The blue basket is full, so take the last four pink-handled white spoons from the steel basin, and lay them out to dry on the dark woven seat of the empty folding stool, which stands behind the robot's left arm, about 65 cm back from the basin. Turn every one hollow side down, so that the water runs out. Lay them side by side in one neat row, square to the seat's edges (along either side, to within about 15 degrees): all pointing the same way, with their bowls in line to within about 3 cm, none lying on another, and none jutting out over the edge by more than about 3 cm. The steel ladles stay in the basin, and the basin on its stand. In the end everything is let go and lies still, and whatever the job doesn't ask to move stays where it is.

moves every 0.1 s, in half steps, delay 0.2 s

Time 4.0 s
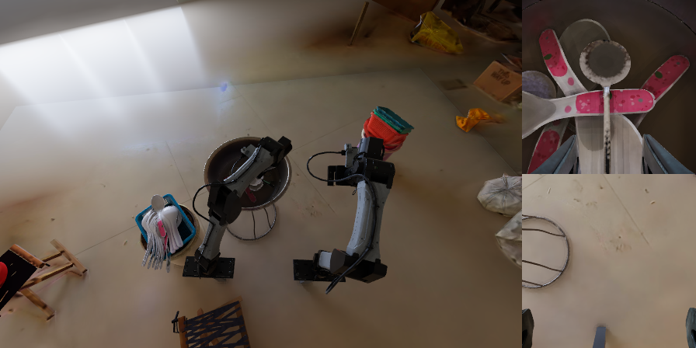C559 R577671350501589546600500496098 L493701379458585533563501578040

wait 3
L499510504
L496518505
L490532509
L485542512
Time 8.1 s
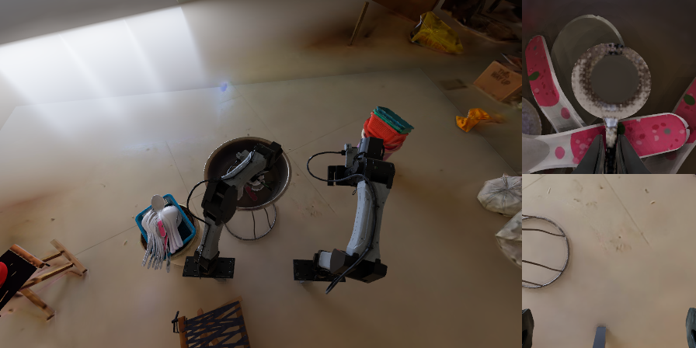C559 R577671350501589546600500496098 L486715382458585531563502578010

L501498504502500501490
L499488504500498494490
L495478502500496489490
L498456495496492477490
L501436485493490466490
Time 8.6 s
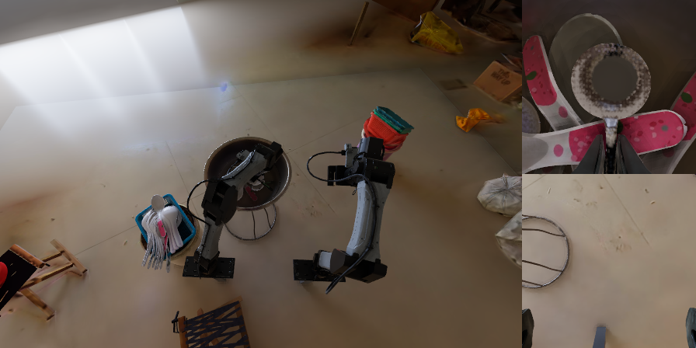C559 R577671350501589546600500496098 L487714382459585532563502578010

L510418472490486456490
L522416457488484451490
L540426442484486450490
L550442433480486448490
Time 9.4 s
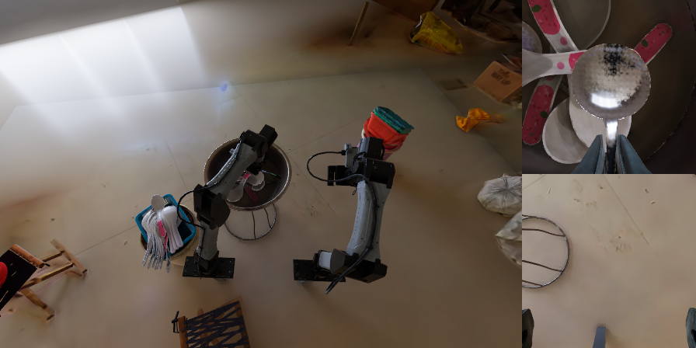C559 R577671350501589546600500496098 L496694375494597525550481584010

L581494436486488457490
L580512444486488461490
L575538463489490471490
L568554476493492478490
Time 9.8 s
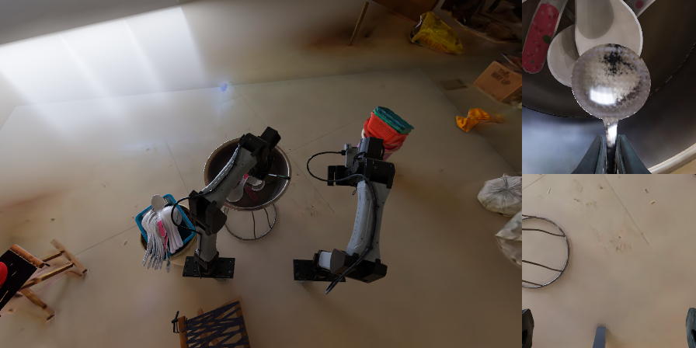C559 R577671350501589546600500496098 L507690365513597519541477588010

L553560494497494484490
L542560502500494487490
L528550510502494490490
L519544513502496490490
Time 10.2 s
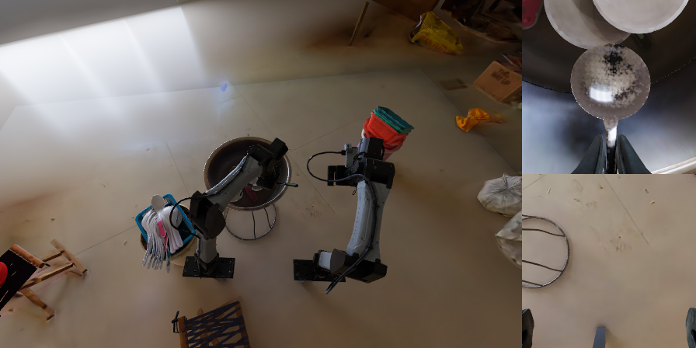C559 R577671350501589546600500496098 L515699359520597515538479590010

L513536511501498492490
L509536510500498494490
L507530509500498494490
L505528508
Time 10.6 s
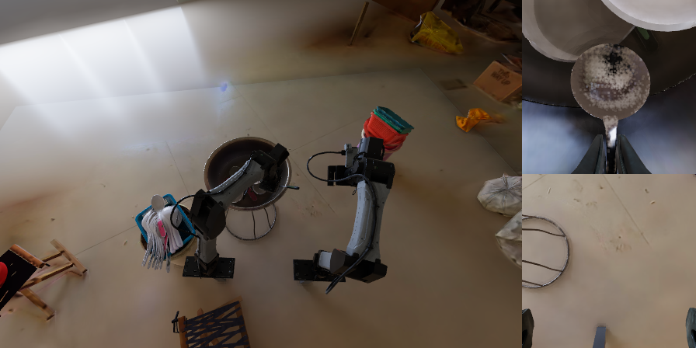C559 R577671350501589546600500496098 L517706361521596516536477590010

L502528505
L502528505
L501530503
L502532501
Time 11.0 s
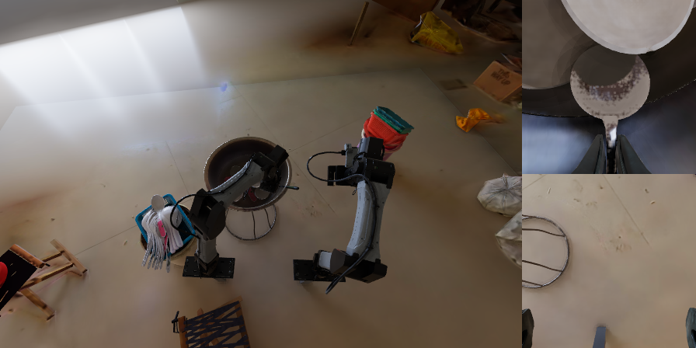C559 R577671350501589546600500496098 L517709362522596518535475590010

L501532498
L501530496494502498490
L503528492494502500490
L503524492494502500491
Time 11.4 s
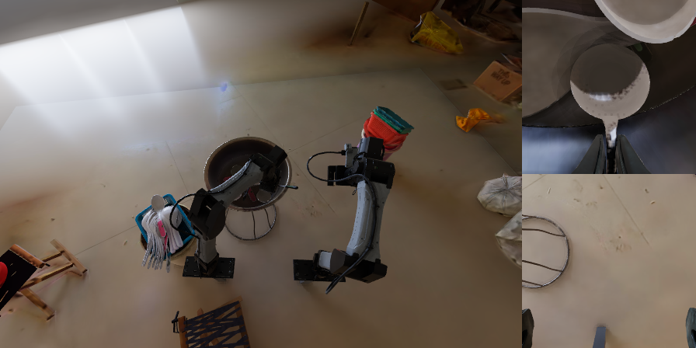C559 R577671350501589546600500496098 L517710363523595519534474590010

L503524492494502500519
L503526491494502500519
L500516489494502500515
L497500490494502500500
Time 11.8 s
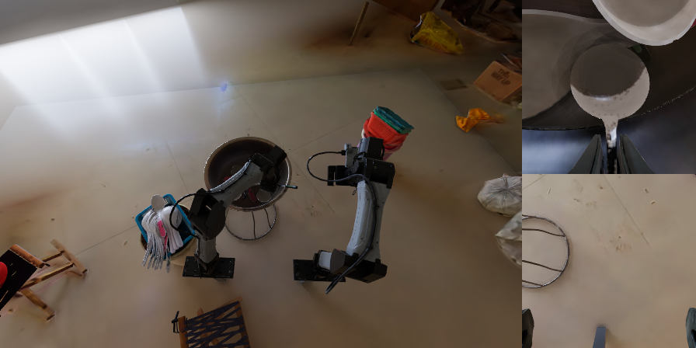C559 R577671350501589546600500496098 L517711364523595519534474590020

L492478493498508499500
L486462493499512502500
L475444497506524502520
L465430502510532502520
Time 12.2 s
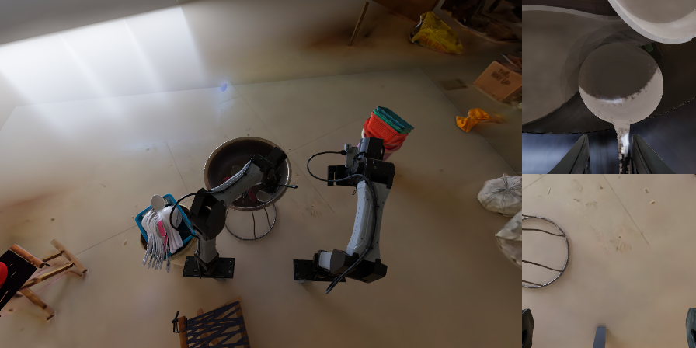C559 R577671350501589546600500496098 L517712362523596517536476590027

L448434509511542504510
L436438517513550505500
L430448522515556505500
L428454523515560505500
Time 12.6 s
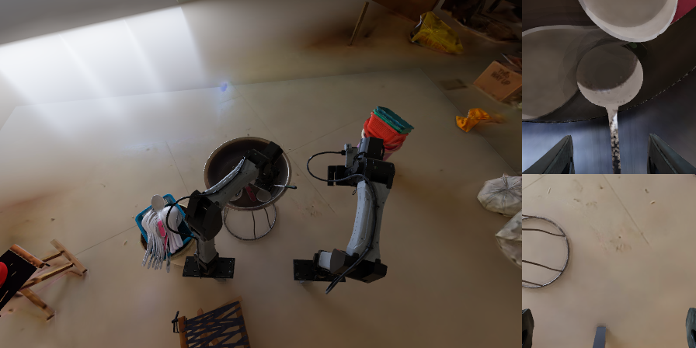C559 R577671350501589546600500496098 L513704363525595517548473583047

L427456525515562505500
L428456527517564506500
L433462527517564506500
L438472524517566506500
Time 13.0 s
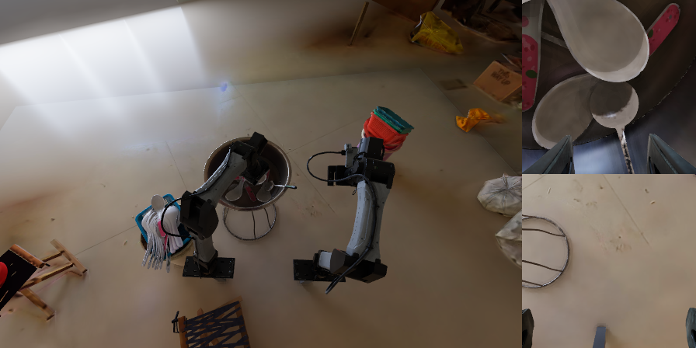C559 R577671350501589546600500496098 L501699368526595516568470567047

L445484523514566507500
L449492524514566507500
L458500523512564507500
L462506522512564507500
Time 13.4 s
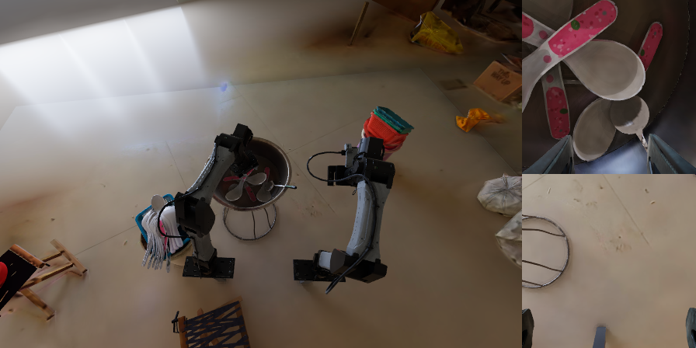C559 R577671350501589546600500496098 L490694373528594517584467543047

L469508521512564507500
L474510520514564507500
L479510518515562505500
L483512517515562505500
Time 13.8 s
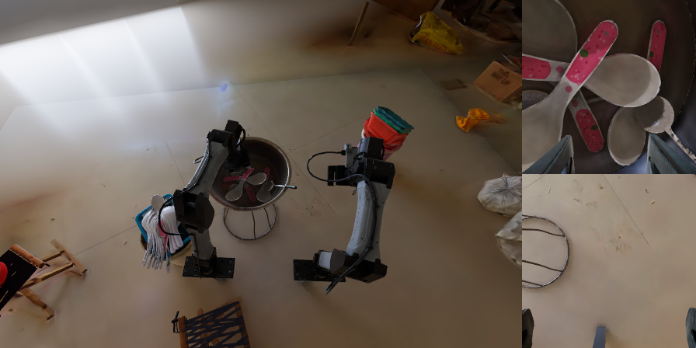C559 R577671350501589546600500496098 L484695376529595515594469515047

L488512517515560505500
L489514517515560505500
L493516514515560505500
L495516513515560505500
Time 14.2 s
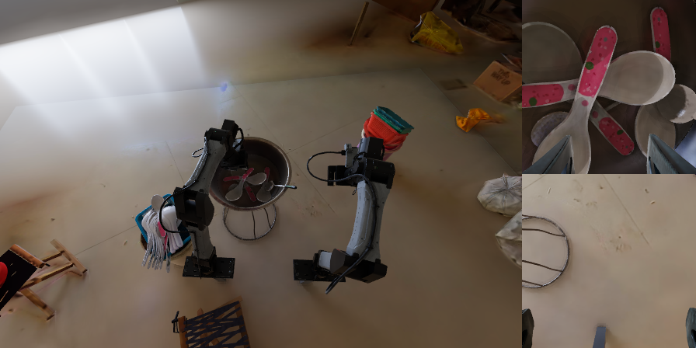C559 R577671350501589546600500496098 L482697378529595513595472486047

L498514512514554503500
L500514513512550502500
L500512513510540502500
L500512513508530501500
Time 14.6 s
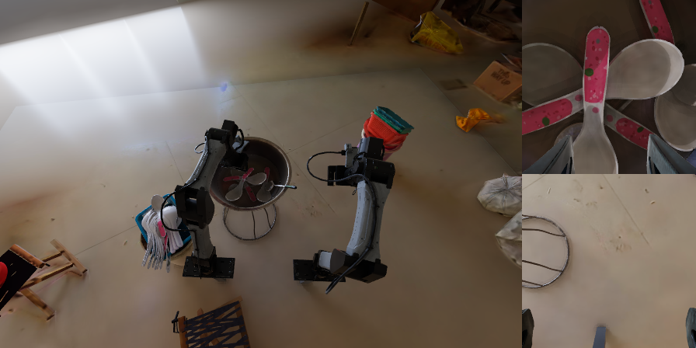C559 R577671350501589546600500496098 L481699378529595511588477459047

L500508511504520499500
L500506511503512497500
L500506511501506496500
L500506511
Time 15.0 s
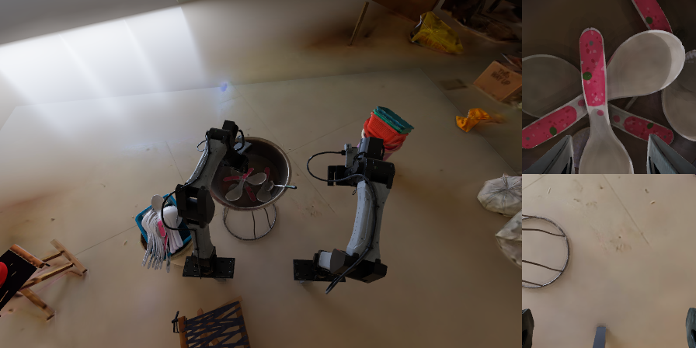C559 R577671350501589546600500496098 L481700378529595510582480446047

L500506511
L498504510
L499502508
L500496506
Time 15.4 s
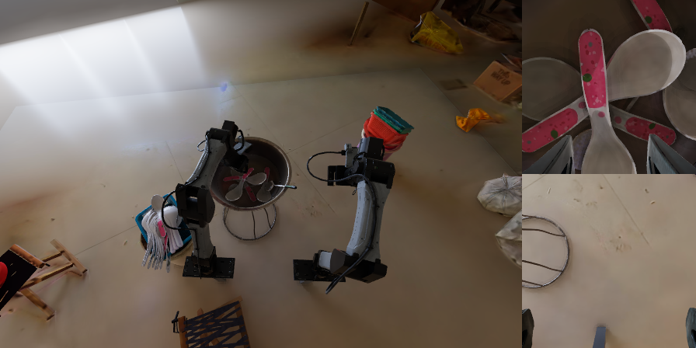C559 R577671350501589546600500496098 L481700379530595509581480445047

L503494503
L501494503
hold
hold
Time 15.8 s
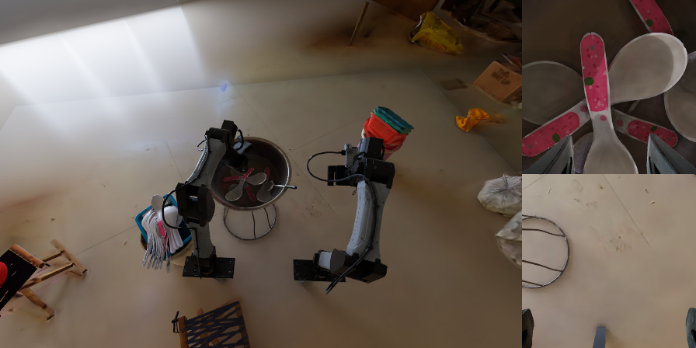C559 R577671350501589546600500496098 L481701380531595509580479444047

hold
hold
R500500500500500500460 L499502502497498503500
R500500500500500500460 L496504505497494503500
R492498499503498499473 L497514509494492506500
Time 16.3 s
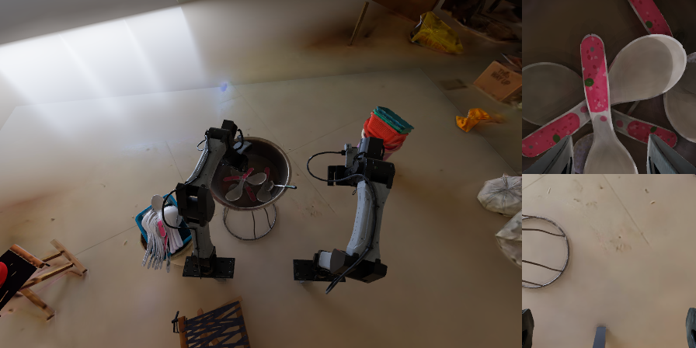C559 R577671350501589546600500496089 L481700380531594510580479444047

R484498498507496498492 L495526509489488507500
R465494496517490495500 L500542513488486509500
R448488496524484494500 L504556512488486509500
R431480496535478491500 L509568512493488508500
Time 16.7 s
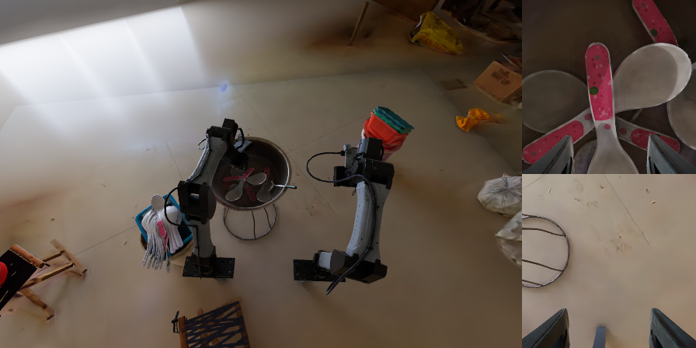C559 R576671350501589546600500498052 L482702383531595509581479446047

R425478501542476490500 L513578511495488507500
R425480502546476489500 L517584506495492507500
R427478508549476488500 L521582508498494506500
R432478512551478489500 L516566508501496504500
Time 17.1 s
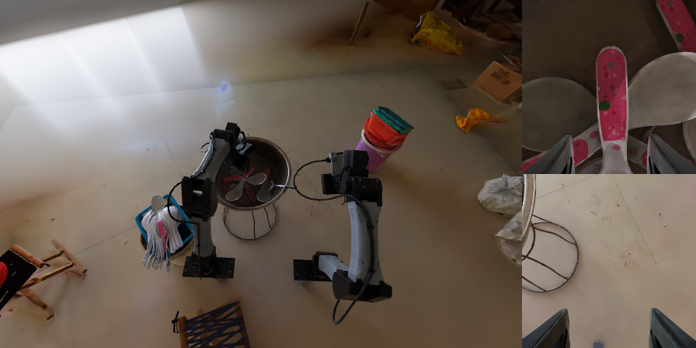C559 R563671346496582558599496513052 L482711384529596507585478451047

R434476512553478489500 L512554507501496504500
R438476512554480492500 L509534505
R441472510556480493500 L504524499
R446472508556480493500 L502520494498498506460
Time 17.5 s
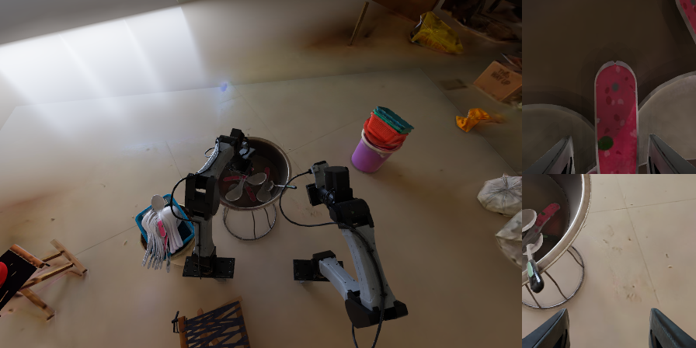C559 R550673344488568572594486530052 L485719386528596507585478452047

R446470508556480493500 L499518491496498505460
R449468505558480493500 L500518489495498507473
R449470505558478493500 L500518489495498507474
R453468500558478493500 L500508489496498505474
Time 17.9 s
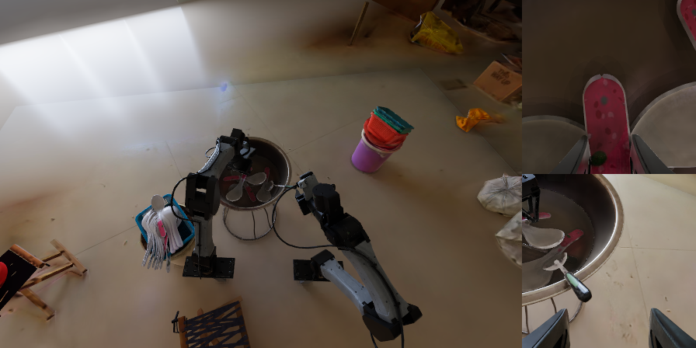C559 R539674341477551583588474540052 L485720387528596508585479452026

R455462496558478493500 L499496491
R453460494560476494500 L498468493
R457460491559476496500 L499442491
R464460489555478496500 L503414491497498497490
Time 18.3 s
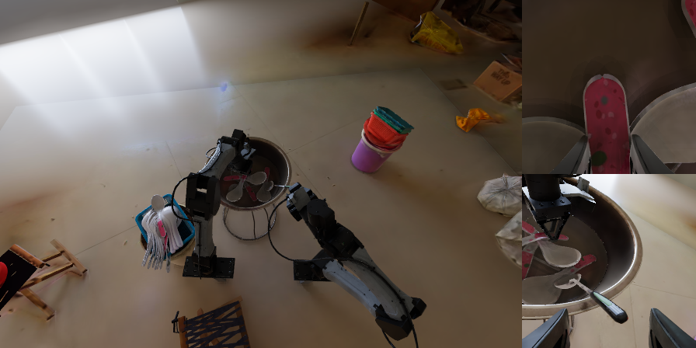C559 R531676339465533588579459546052 L485721386527596508586480452026

R468458488552478498500 L506400483498496493490
R472456488545480499500 L508406473495496492490
R471462485542480500500 L509410457492496487490
R469464480540478500500 L513404447492494480490
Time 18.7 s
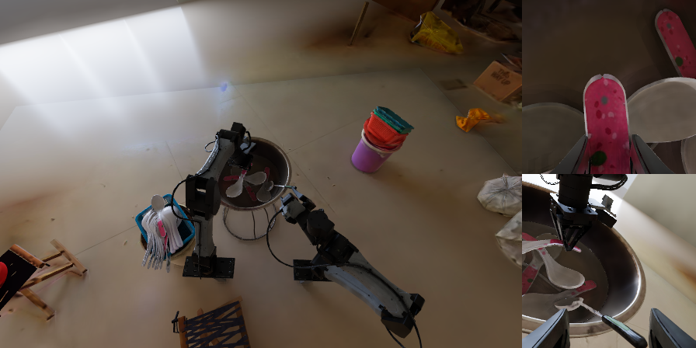C559 R526676337456517588570445545052 L486710387527596510586480453026

R468468478540476500500 L517396442494494476490
R476466483532482501500 L513404454499494478490
R477464481532480501500 L513396447503494474490
R477466477533478502500 L512396436502492471490
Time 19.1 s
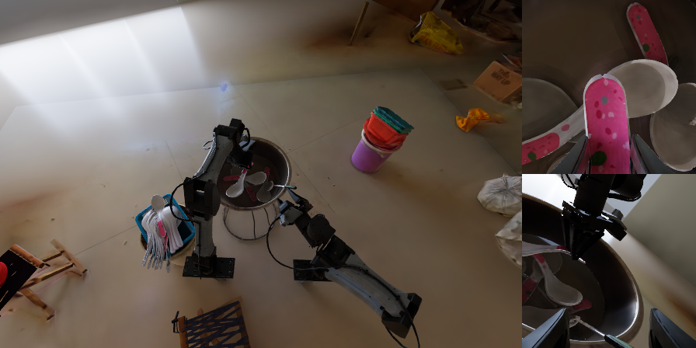C559 R522676336448505585563436543052 L487702382532594506586473457026

R475474474536476500500 L513396428499492468490
R474476471539474497500 L511404417498492463490
R475470470544472497500 L507414409495490460490
R480466474539476499500 L505432423495492466490
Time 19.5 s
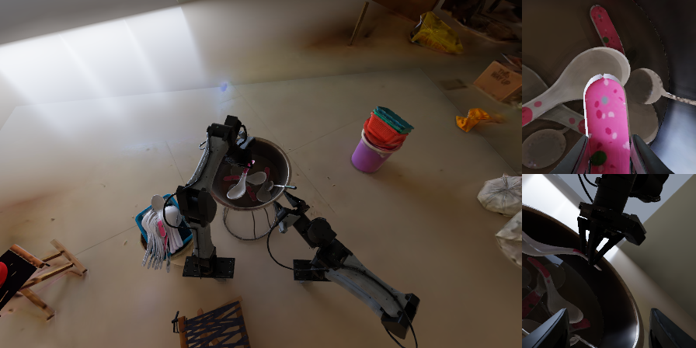C559 R518676333439497579557429541052 L490690375543590508584464459026

R478464467543472499500 L505434427498492463490
R476464461548468498500 L506442424499492461490
R476466455551464495500 L503450410496492458490
R475464451553462494500 L505444410501492456490
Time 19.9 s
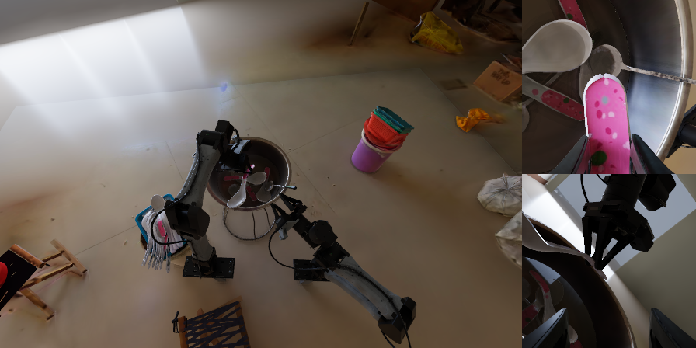C559 R515675330430488570549421536052 L490683363555584507579451464026

R475460446555460494500 L509444412503492452490
R476466444556460493500 L511450412501494451490
R476468444555460490500 L514452414499494451490
R479466441555460490500 L518452415497496450490
